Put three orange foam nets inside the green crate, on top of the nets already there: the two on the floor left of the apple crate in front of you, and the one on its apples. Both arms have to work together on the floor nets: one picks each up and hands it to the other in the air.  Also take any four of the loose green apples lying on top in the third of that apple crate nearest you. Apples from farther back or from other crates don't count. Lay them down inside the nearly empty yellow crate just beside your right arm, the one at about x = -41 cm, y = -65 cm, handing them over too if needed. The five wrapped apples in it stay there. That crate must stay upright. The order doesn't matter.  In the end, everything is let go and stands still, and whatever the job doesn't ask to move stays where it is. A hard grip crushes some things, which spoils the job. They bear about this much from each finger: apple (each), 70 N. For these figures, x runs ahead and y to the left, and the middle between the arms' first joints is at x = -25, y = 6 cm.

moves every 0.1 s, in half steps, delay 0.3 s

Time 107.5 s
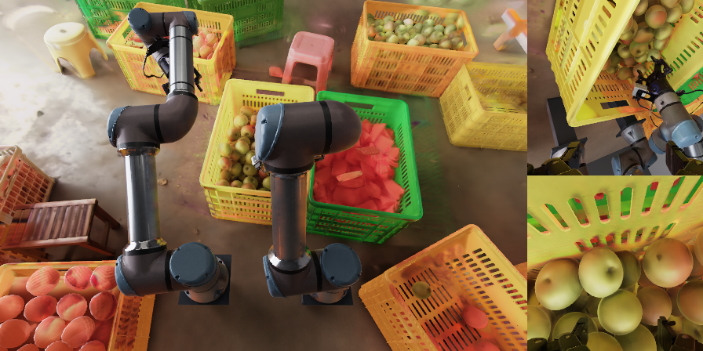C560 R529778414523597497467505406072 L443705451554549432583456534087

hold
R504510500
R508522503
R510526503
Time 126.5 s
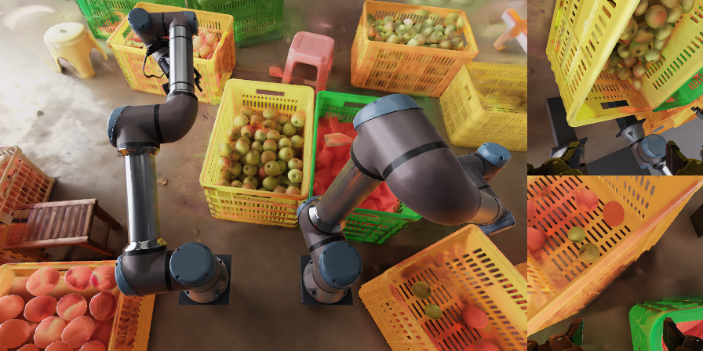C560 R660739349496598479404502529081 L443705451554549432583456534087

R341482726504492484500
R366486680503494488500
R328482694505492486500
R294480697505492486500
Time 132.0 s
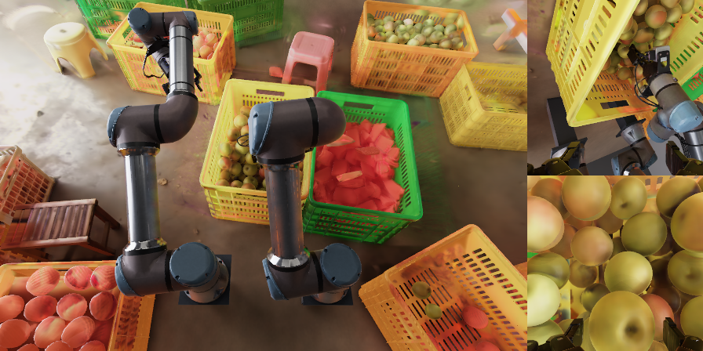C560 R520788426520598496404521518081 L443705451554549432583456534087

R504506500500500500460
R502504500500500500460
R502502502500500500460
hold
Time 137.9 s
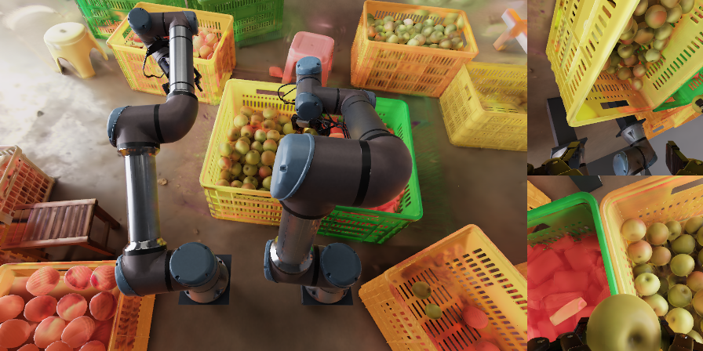C560 R560722417517598488412520542070 L443705451554549432583456534087

R701516453498540504490
R716518433498544504490
R730520410498548504490
R682518421498540502490
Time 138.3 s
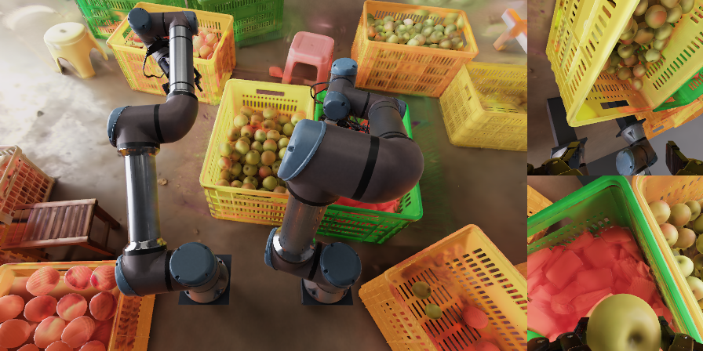C560 R587723413513598485421520557070 L443705451554549432583456534087

R705520393498546504490
R720520363498552504490
R678516385498542504490
R693518350500548504490
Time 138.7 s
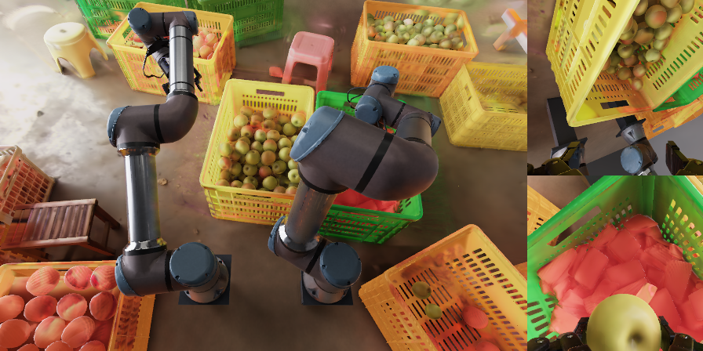C560 R612725403509598482432519571070 L443705451554549432583456534087

R700522319499554506490
R657518348500542504490
R665520313500550504490
R662522283500554504490
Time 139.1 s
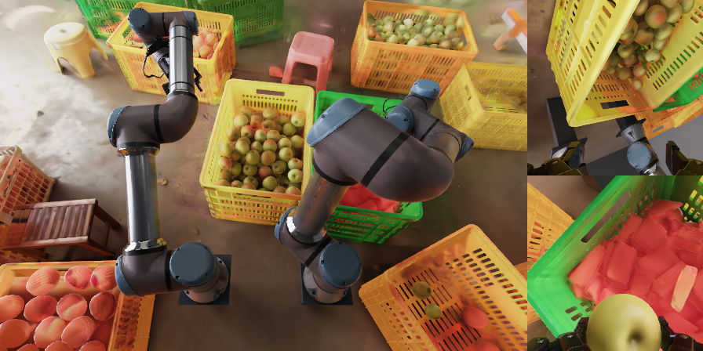C560 R636727387504598480447519583070 L443705451554549432583456534087

R626518319500544504490
R627520287502548504490
R618520262501552506490
R589516306502542504490
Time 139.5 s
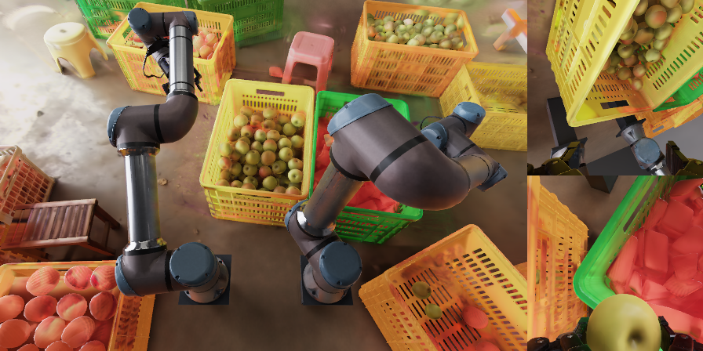C560 R656729364498598480465518592070 L443705451554549432583456534087

R582518279502548504490
R567520261502550504490
R556520236502554504490
R538518291502544504490
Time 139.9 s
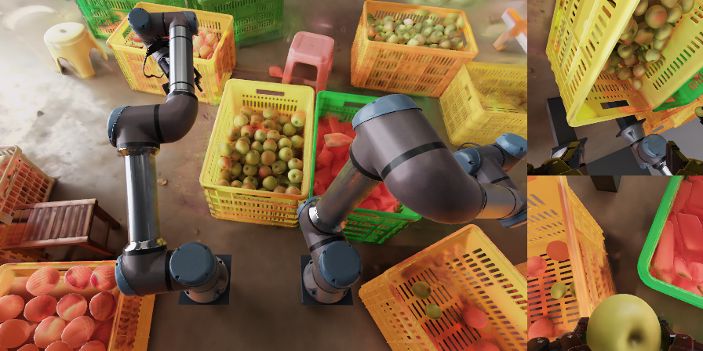C560 R669731339492598481484517597070 L443705451554549432583456534087

R525518287502544504490
R510518290504542504490
R499518285504544502490
R486516288504544502490
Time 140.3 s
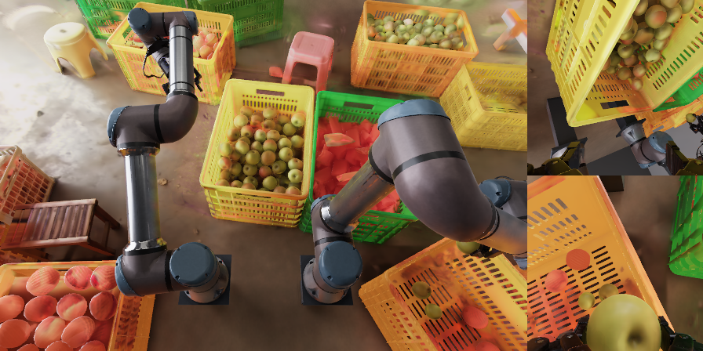C560 R675733310487598484503517599070 L443705451554549432583456534087

R479516305502540502490
R474514333502534502490
R475512365502528502490
R479510404502520502490
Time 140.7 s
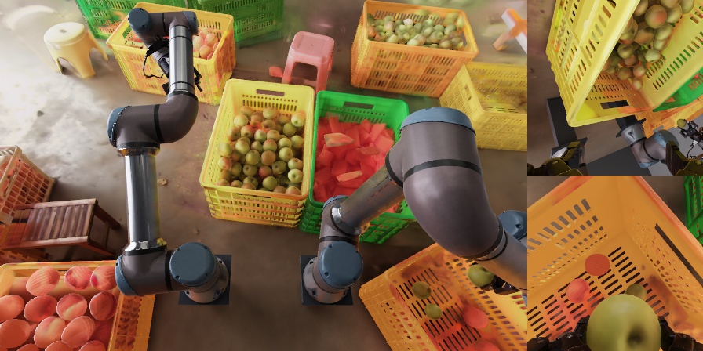C560 R675735285483598488521515597070 L443705451554549432583456534087

R486506438502512500490
R491504465500508500490
R496504483
R499502492
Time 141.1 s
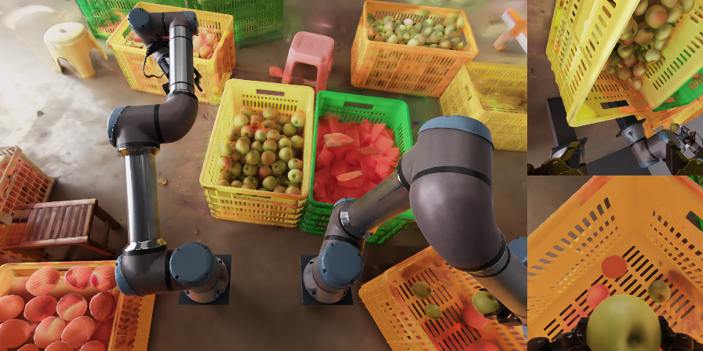C560 R672736270481598491531515594070 L443705451554549432583456534087

R500502496
hold
hold
R509512495
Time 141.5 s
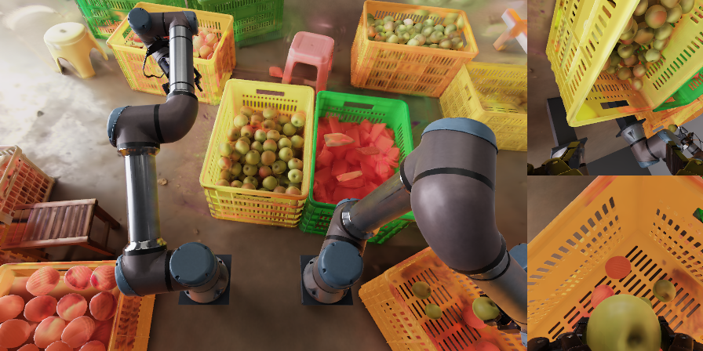C560 R672736268481598491533515593070 L443705451554549432583456534087

R523542486
R547588470
R571644453
R584700440
R587752432
R566708446
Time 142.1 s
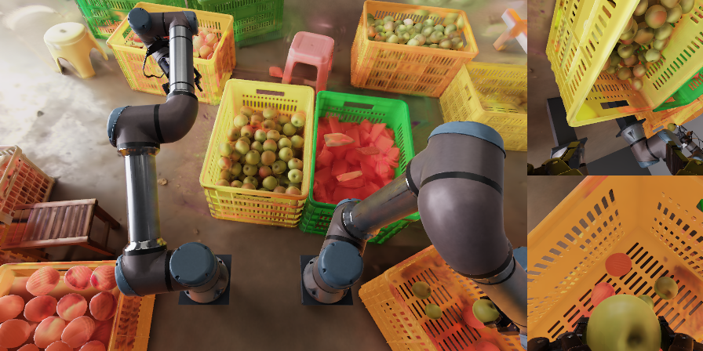C560 R675743265481598491534515593070 L443705451554549432583456534087

R555736449
R538754456
R527706468
R515722473
